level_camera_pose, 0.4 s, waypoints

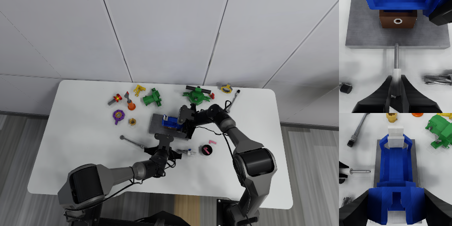R 47 872 306, -59 80 11, 18 0 98, 67. L -25 914 200, 10 87 49, 98 -1 -19, 14. Camera 958, -1 92 38, 100 1 0
R512718327441580511518500598067 L494729300510587549598499481014

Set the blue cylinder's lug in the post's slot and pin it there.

R512721327441580511519501598026 L494729300510587549598499481000
